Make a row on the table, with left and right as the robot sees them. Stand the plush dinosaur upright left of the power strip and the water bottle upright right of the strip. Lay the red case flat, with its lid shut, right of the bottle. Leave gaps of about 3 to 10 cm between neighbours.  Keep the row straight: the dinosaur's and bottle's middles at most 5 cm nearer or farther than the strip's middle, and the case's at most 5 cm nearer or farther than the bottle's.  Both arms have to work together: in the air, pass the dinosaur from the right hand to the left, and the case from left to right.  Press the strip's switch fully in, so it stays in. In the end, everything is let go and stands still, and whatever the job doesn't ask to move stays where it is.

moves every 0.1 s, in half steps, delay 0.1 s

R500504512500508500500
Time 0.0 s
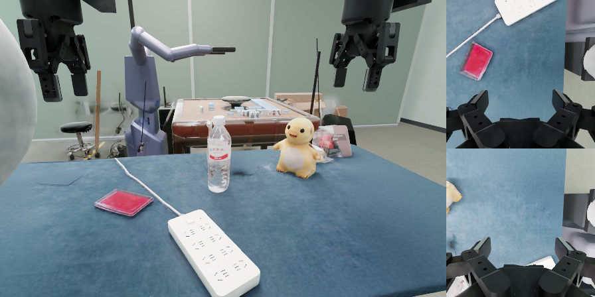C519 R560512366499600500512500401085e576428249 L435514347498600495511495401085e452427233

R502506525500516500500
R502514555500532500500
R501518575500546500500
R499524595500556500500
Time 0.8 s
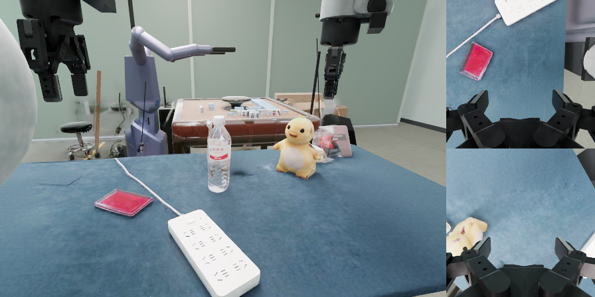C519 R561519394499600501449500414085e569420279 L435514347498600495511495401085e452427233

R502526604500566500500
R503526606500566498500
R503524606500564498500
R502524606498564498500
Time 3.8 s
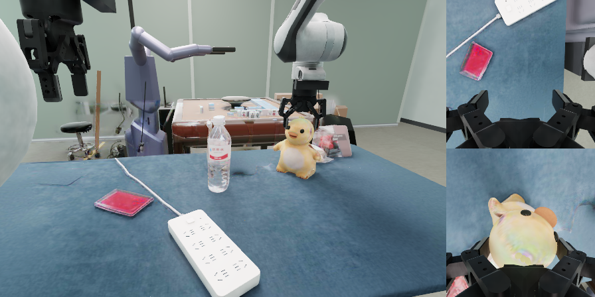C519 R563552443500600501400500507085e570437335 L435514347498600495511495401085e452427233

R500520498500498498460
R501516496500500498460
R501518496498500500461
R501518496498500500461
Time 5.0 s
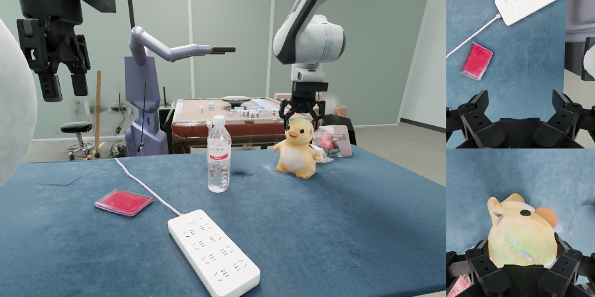C519 R563553443501600501400500507079e570437335 L435514347498600495511495401085e452427233

R478440464500488500490
R451434432500480500490 L502502500
R436450412500472500490 L502502500500500498500
R425480393500466500490 L509510506502500486500
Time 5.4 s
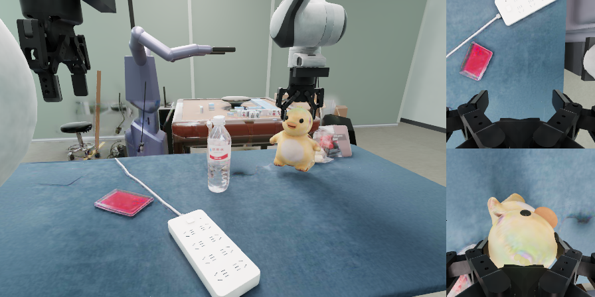C519 R556542434501600500400501494079e568431325 L435514347499600495511495401085e452427233

R423490387502464500490 L514516511505500474500
R421492384502464500490 L521528518505498460500
R419492384502464500490 L529534521506498454500
R418490388502464500490 L532536524509498449500
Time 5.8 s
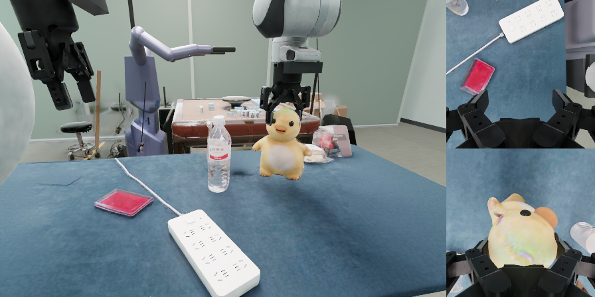C519 R539540410501600500406501467079e565423308 L439518349520598498511495401085e448426236

R418492390502462502490 L532536524509498449500
R413492393502462502490 L532534524509498447500
R411492397502462500490 L532534526509498447500
R400492409502460500490 L532534528509498447500
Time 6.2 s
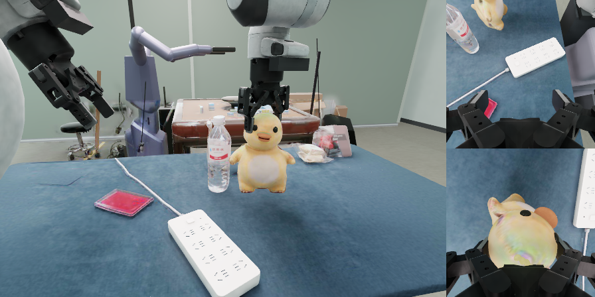C519 R520538387500600501419500441079e564420292 L446525353556583504512497401085e440423246

R393492416500460500490 L530532528509498449500
R386494433500462500490 L530530528509498449500
R380492446500462500490 L530530528511498447500
R382494465500464500490 L526530525511498451500
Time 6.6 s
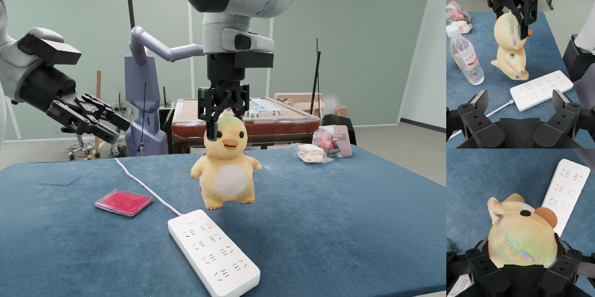C519 R496536370499600501441500419079e562420287 L453532358583555510513499401085e435421266

R392496479500468498490 L522528524508498457500
R426498493500478498490 L517518519505498470500
R450498497500486500490 L510510514505498481500
R484498501 L503500507504498491500
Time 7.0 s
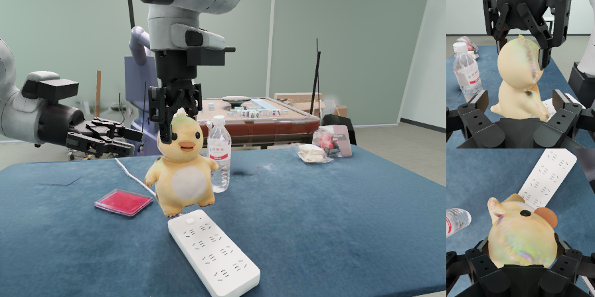C519 R476535366499600500459500409079e557421294 L457538362594531513514499401085e437423291

R496498501 L497498504
hold
hold
hold
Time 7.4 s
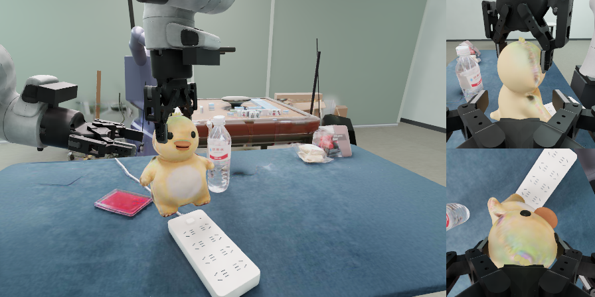C519 R474535366499600500460500408079e556421295 L458538362595528514515500401085e438424294

hold
hold
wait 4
L508504501
L514508502
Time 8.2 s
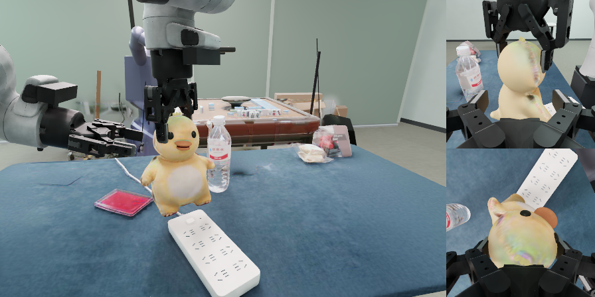C519 R474535366499600501460500408079e556421295 L458538362595528515515500401085e438424294

L530518503
L540526505
L550530507
L553530509
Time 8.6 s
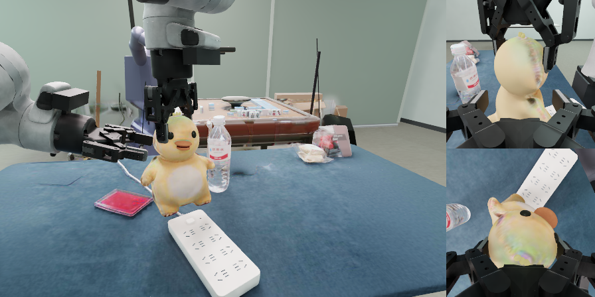C519 R474535366499600501460500408079e556421295 L464541363595527514515500401085e440425297

L553522509
L549518509
L537512507
L528510503
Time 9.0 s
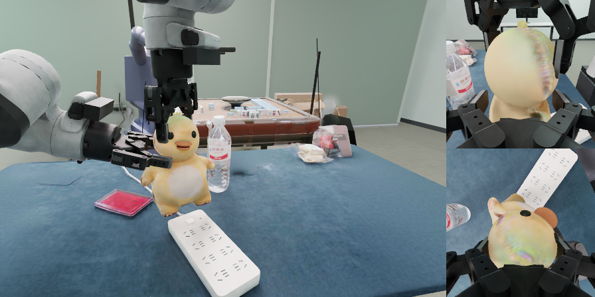C519 R475535366499600501460500408079e556421295 L474545365595527514515500401085e443426300

L518508501500500502460
L512504500500500502460
L504502501500500502460
L502500498500500500460
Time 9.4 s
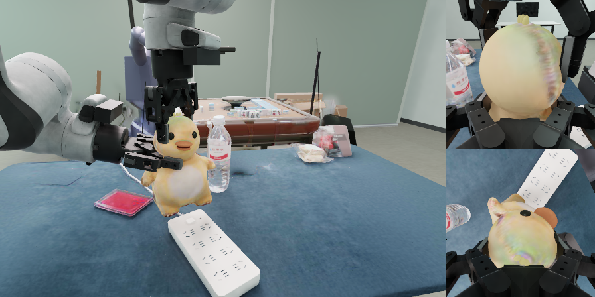C519 R475535366499600501460500408079e556421295 L477547366595528514515500401070e444426300

R496498499 L504500499500500500463
R496498499 L504500499500500500464
L504500499500502500464
L504500499
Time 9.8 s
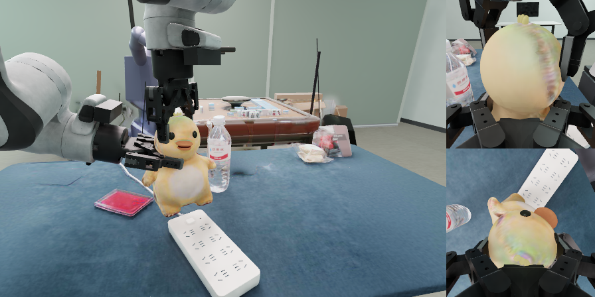C519 R475535366499600501460500408079e556421295 L477547366595528515515500401067e444426300

L504500499
L505502497
R496498499500500500514 L505502497
R496498499500500500506 L505502497
R496482499500500500506 L504502499
R498468500
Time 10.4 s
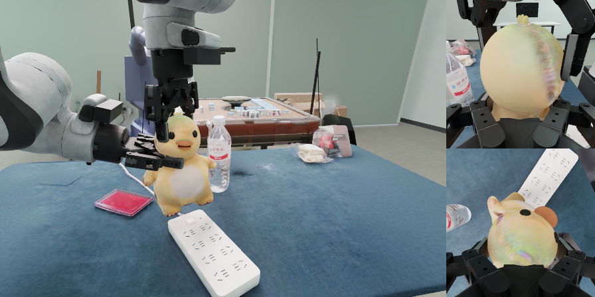C519 R475535366499600501460501408085e556421294 L477546366595528514515500401066e444426300

R504444501 L498502498
R509430504 L494502497
R520438526 L476500484
R529452544 L461504471
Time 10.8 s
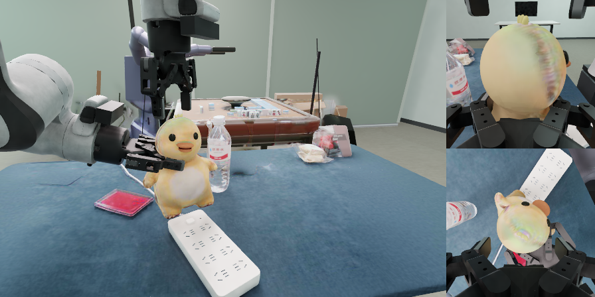C519 R474522367499600502460501408085e558421290 L477547365595528513514500401066e444427301

R537482565 L435506452
R540496574 L425508442
R543510581 L414512434
R542514583 L415512432
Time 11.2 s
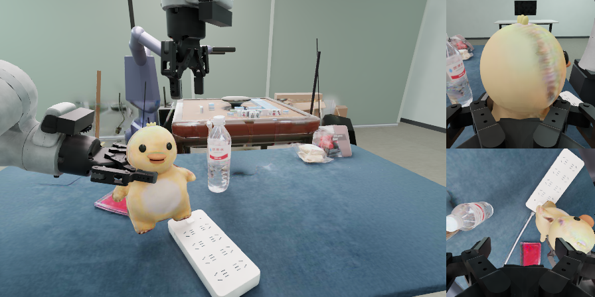C519 R481517381498600501460501408085e559421294 L464550355595529514514500401066e440427301

R543512581 L416512434
R541512578 L418512437
R541510576498500498473 L426520446
R540510574498500498473 L437526452
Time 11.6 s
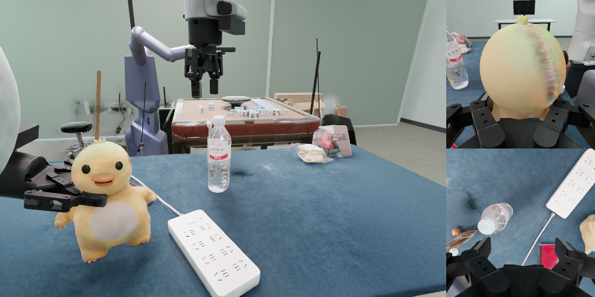C519 R489519397498600501460501408083e558423303 L446554341595528514515500401066e433429304

R532510561498500498477 L461532469
R526510545498500498487 L475532481
R517506521 L489526494
R510504510 L496522499
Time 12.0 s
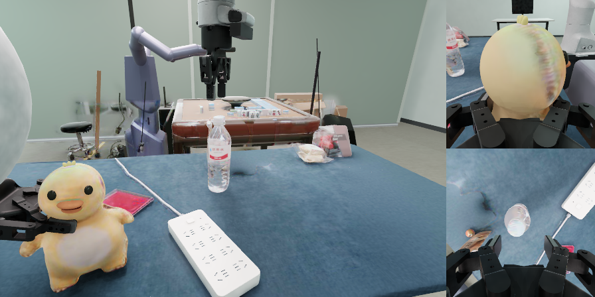C519 R494520409498600501460500408058e557425311 L439561335595528513514500401066e429435312

R508504501 L498510502500498500519
R508506501 L498504502500498500519
R506506501 L498498502500498500519
R506506501 L498498502500498500513
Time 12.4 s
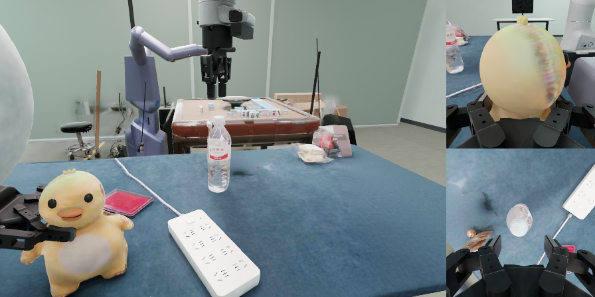C519 R494520409499600501460501408058e557425311 L439563335595528514514500401076e428438315

R506506501 L498498502500500500506
R506504501
hold
hold
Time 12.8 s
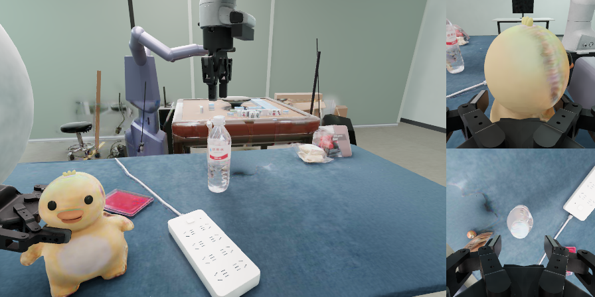C519 R495521409499600501460500408058e557425312 L438563335595528514514500401085e428438315

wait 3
R500510500 L490498498
R500518502 L480494497
R499538504 L455486492
R501550508 L439480489
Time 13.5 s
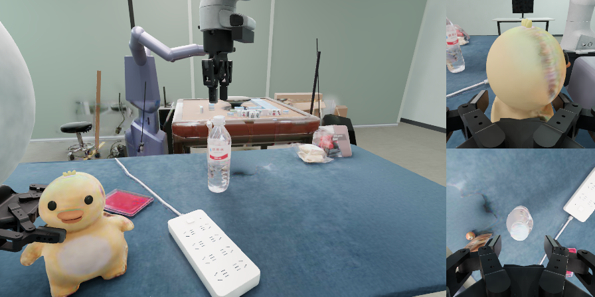C519 R495523409500600500460500408058e557426313 L436562334595529514514500401085e427438315

R501558506 L423472488
R501558506 L421468488
R500546502502502500460 L429464487
R500536502502502500460 L439462489
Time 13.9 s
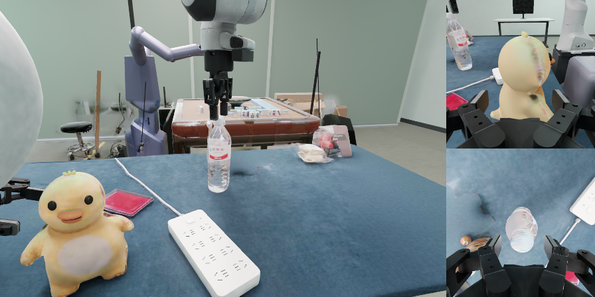C519 R496534410500600500460500408056e556427317 L420556332595529514515500401085e422438312

R498518502502500500460 L461470493
R498510502500500500466 L476476498
R500504500500500500476 L492490499
R500504500500500500476
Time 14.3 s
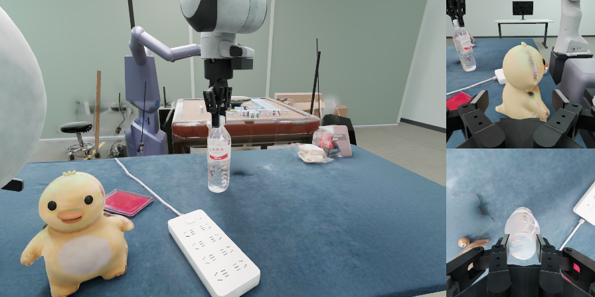C519 R496538411500600501460501408034e556428318 L412551331595528514514500401085e420437310

R500504500500500500476
R500504500
R500504500
R500504500
R500504500
R500504500
R500494498 L500504510499502506500
R503484496 L500508520500504510500
R512466480 L504514543498510524500
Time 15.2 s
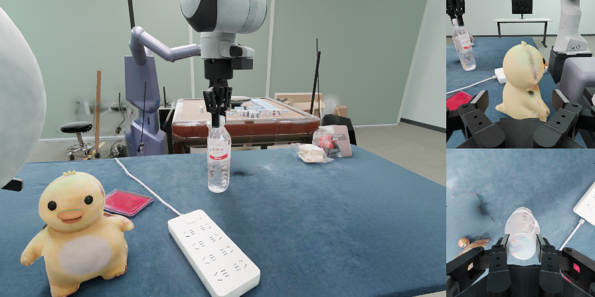C519 R496538410500600501460501408034e556428317 L412551332594530512513500401085e421436310

R520448465500504502490 L504518558496512532500
R537446438500506502490 L507522572495516542500
R549460419502508502490 L507528572496518544500
R558484405502508500490 L505530576498518546500
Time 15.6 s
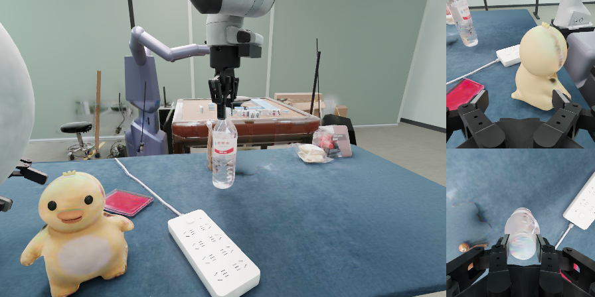C519 R501531402500600500457500410034e559424307 L412555344584554502502500400085e429432307

R558490401502510502490 L505528576500516545500
R558492401502510502490 L501528575502516545500
R560492403502510502490 L501526575502518545500
R560494403502508500490 L501528577504518545500
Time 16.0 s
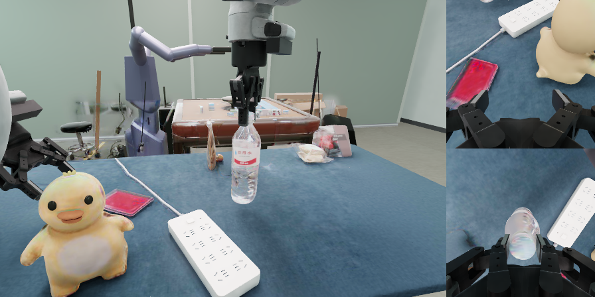C519 R514530381500600500450500413034e565420284 L413562361561579492488499401085e437430306

R558494403502508502490 L502526580506518544500
R556494404502508502490 L501528575508516544500
R553496406502508502490 L499528575510516544500
R544506425502508502490 L501526575513518543500
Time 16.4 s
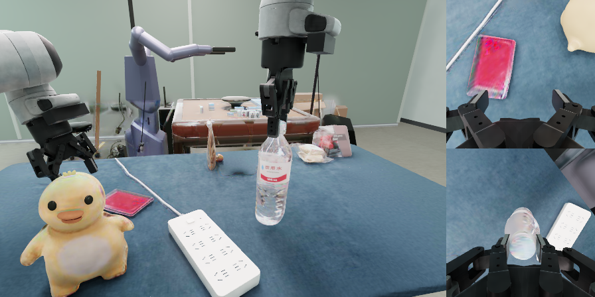C519 R526531361500600500445500416034e572423261 L413567378531595491475499403085e445431309

R533516441502506502490 L499526573511516543500
R518524467 L497520560510512534500
R509526483502502500490 L499514549510510526500
R500520498 L496506524506504513500
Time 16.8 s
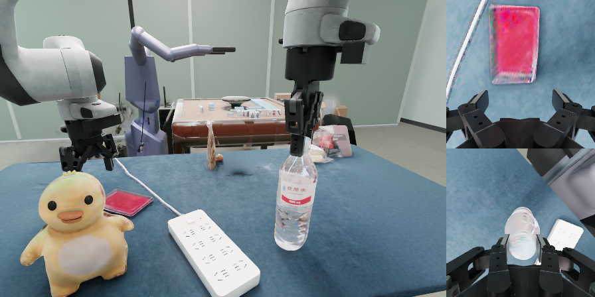C519 R533536349500600500442500418034e577428248 L413572392503600496463498407085e453434314

R498512502 L496502509503500507500
R495502503502500502528
R496504501500500502528
R496504501500500502528
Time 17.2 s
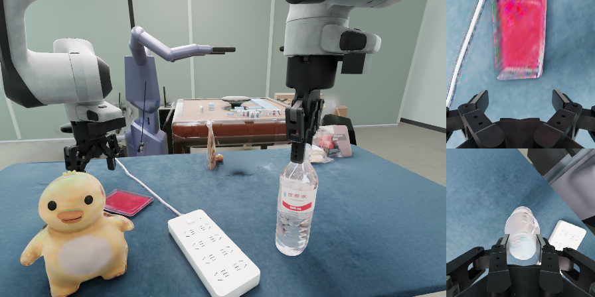C519 R533538349500600501442501419039e577428248 L413573394499600498462498407085e455435315

R498502502500502500519
R498498502500502500510
hold
hold
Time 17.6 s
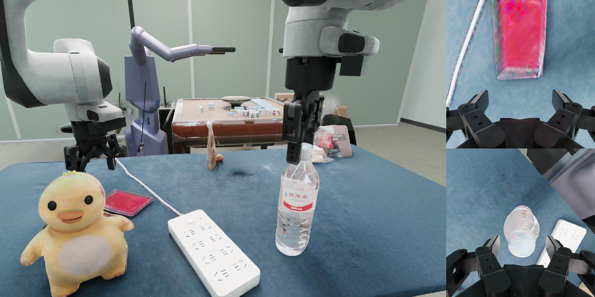C519 R533539349500600501442500419062e577428249 L413573394499600498463498407085e455435315

hold
hold
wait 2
R500488500 L498508502
R500476500 L493518503
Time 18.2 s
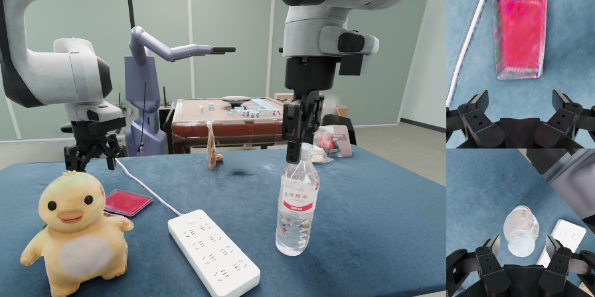C519 R533538349500600501441500419062e577428248 L413573394498600499463498407085e454436316

R497456506497502504500 L486538508
R492446511493506505500 L482550511
R476458530483518515500 L484556511
R461478548474526522500 L488556512
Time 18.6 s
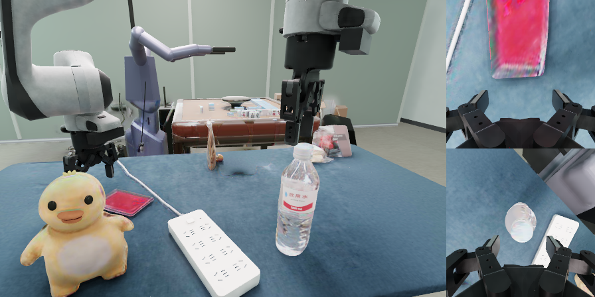C519 R531530351496600497438495422062e576427250 L410580395498600498463497407085e454440321

R449516568466534533500 L497544508
R442532577463540538500 L501536504
R437540580468542543488 L512518500
R435540580472540546488 L516512499
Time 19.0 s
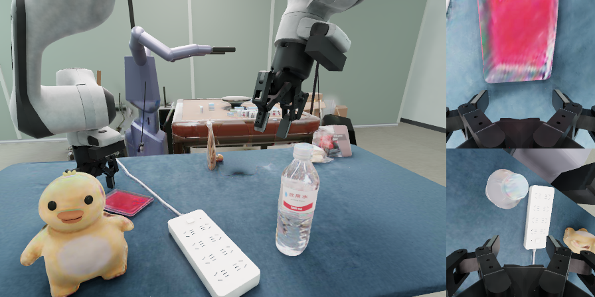C519 R520533364468592478425461447061e571420276 L409588395498600498463498407085e453445326

R433540578477540549491 L521506494
R435542580479542551500 L524504490
R445538571486538546500 L526500490
R450532562489532541500 L526500490
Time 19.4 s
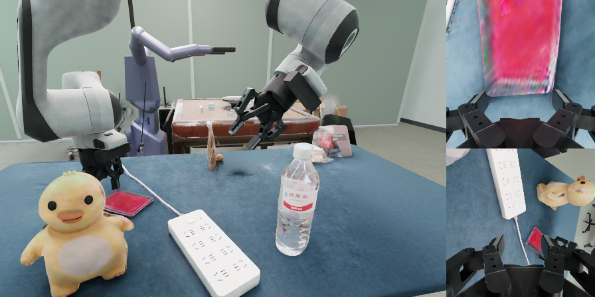C519 R507542381431570479433428479050e566422303 L414590394498600498463498407085e455444326

R464518540493520527500 L522500492
R479512527499512516500 L519500493
R494504511499506506500 L511500496500500498485
L507502497500500498485
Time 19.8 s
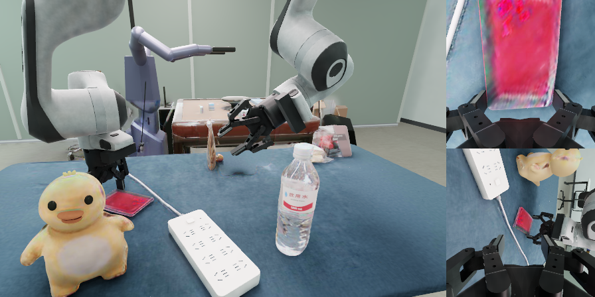C519 R500546389418555487446417491050e563426315 L418589392498600498463498407084e456443324

L502502498500500498487
L502502500500500500487
L502502500500500500487
L502502500
L502504498
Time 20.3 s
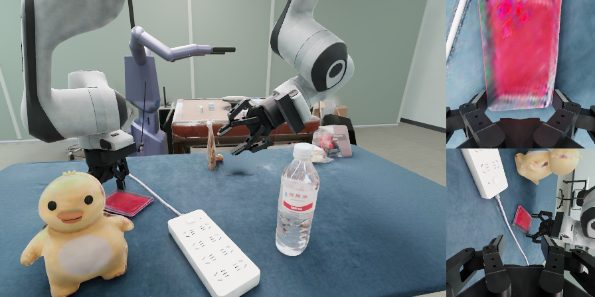C519 R500546389417555487446416492050e563426315 L418589392498600499462498407083e456443324

L502504498
L502502500
L502502500
L504490499
L504476499
L521446496497494493490
L532422491494488487490
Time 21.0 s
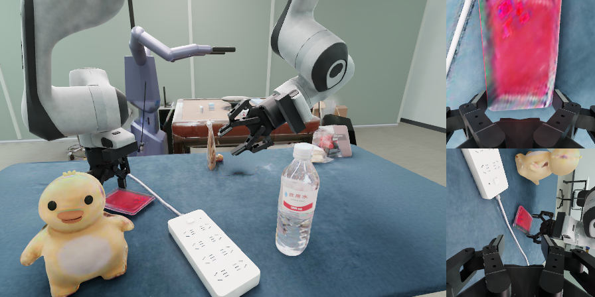C519 R500546389417555487446416492050e563426315 L420587392499600498463498407083e456441321

L570424484492478474490
L597440479491470468490
L627464474493464460490
L636474475494458456490
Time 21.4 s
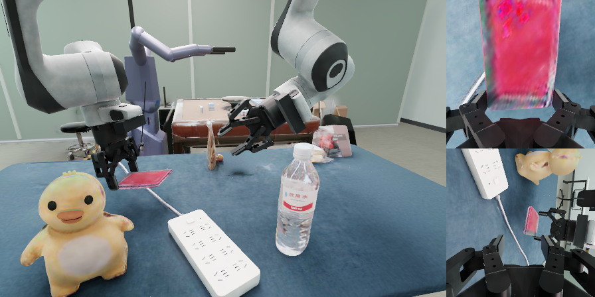C519 R500546389417555487446416492050e563426315 L437573389520598495481498402083e454432311

L630480474498460455490
L616482478503462458490
L582486486505474470490
L552490491505484483490
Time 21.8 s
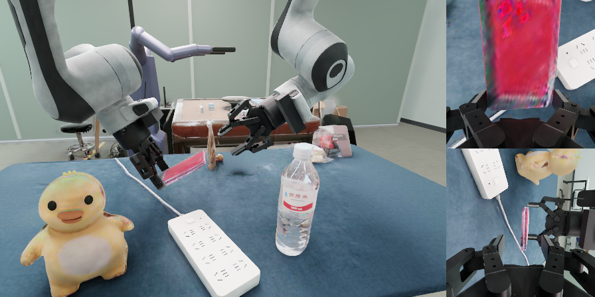C519 R500546389417555487446416492050e563426315 L464569383549587503510498400083e453429305

L520494502503492492490
L506494503
L496496501
L497494504
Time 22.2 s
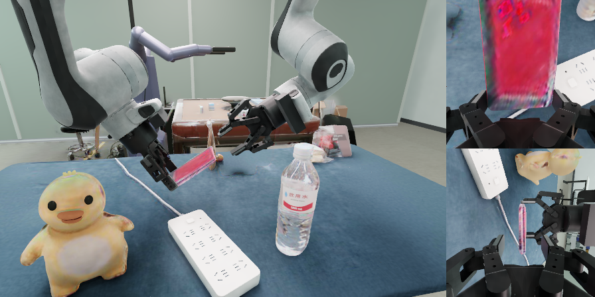C519 R500546389417555487446416492050e563426315 L468569382553585507515499401083e453428303

L499494504
L500496502
hold
hold
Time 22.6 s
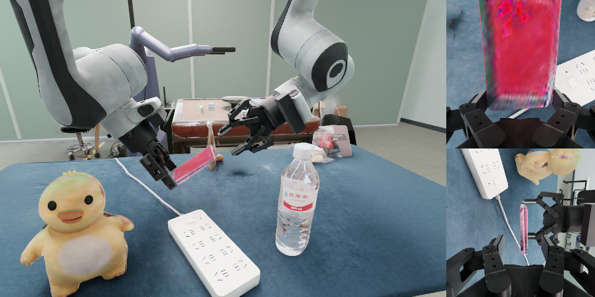C519 R500546389417555487446416492050e563426315 L468569383553584508515499401083e453428303

hold
R492504499
R484510497
R468522494
R456532494
R456532496502502500460
R462526499502502502460
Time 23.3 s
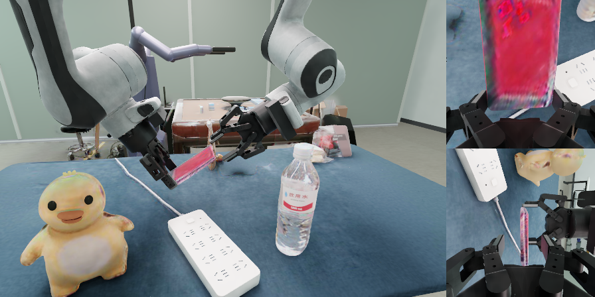C519 R493550387418555487446417492049e561427317 L468568383553584507515499401083e452428303

R475516502500502502460
R485512503500500500464
R493504505502500500473
R497504504500500500483
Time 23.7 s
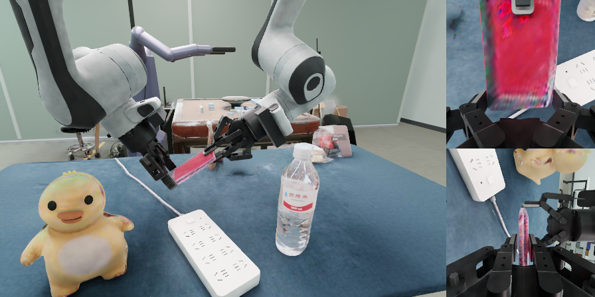C519 R489553386417555487446416492015e559428320 L468569383553584507515499401083e452428303

R500504502500502500487
R500504502500502500487
R500504502500502500487
R499504504
R499504504
R499504504
R499504504 L502500500500500500514
R499504504 L500498500
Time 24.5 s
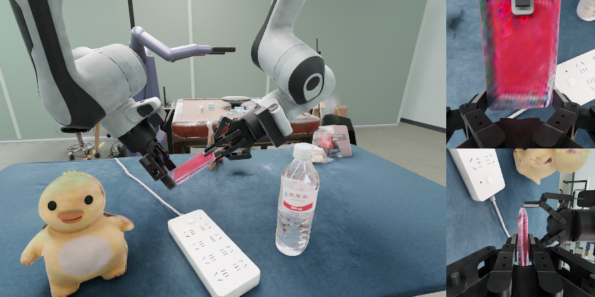C519 R489553386417554487446416491014e559428320 L468569383553584507515499401083e452428303

R503502505 L496488497
R508498503 L489480496
R526486505 L481470482497500508500
R544478502 L482462474496500513500
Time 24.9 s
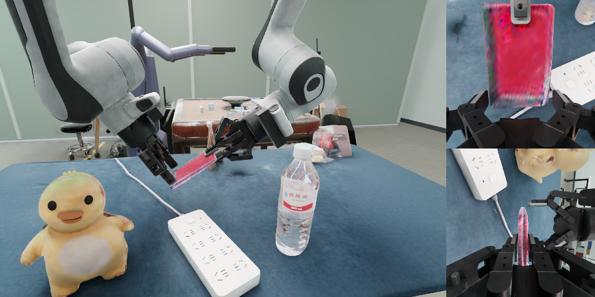C519 R490553387417555488445417492014e559428320 L468565382553584507515500401085e451426299

R580480498 L498460463496500524500
R600488495 L510470455495498528500
R621504491 L521494449494498532500
R628510490 L525506452494500533500
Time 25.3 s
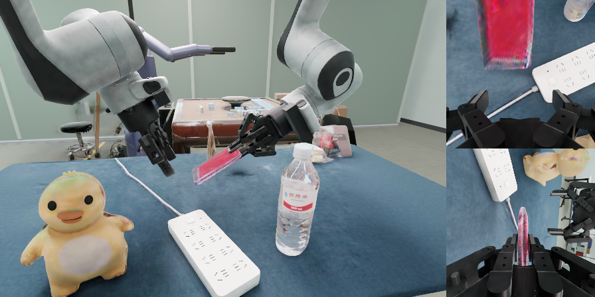C519 R508551387417555488445417492014e565427317 L469557375540591505515499401085e448422286

R628516486 L524522456494500535460
R626516486 L523530459496498534460
R627520482 L521538463496498532460
R627518480 L520542465496500532460
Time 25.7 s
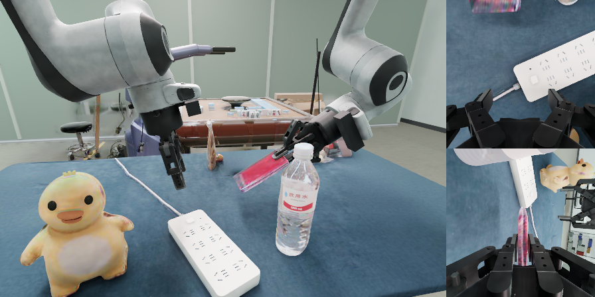C519 R535555385417555489445417492014e572427319 L476561365518598501515498401070e449421282

R625516471 L516538476497500526460
R621516461 L511532484498498520460
R608518440 L501520492500498512460
R598518426 L501512496501500506461
